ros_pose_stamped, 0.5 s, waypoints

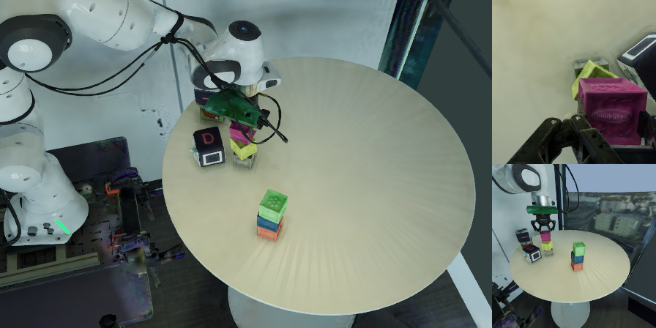R 530 60 157, -1 3 -100, -78 63 2, 50. Camera 324 -791 1216, 14 56 -81, 97 -24 0
pose: {position: {x: 0.5301, y: 0.0605, z: 0.1568}, orientation: {x: -0.432, y: 0.902, z: 0.014, w: 0.003}}
gripper: {position: 0.0496}

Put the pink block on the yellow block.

pose: {position: {x: 0.5362, y: 0.0614, z: 0.1604}, orientation: {x: -0.425, y: 0.905, z: 0.004, w: -0.002}}
gripper: {position: 0.0100}
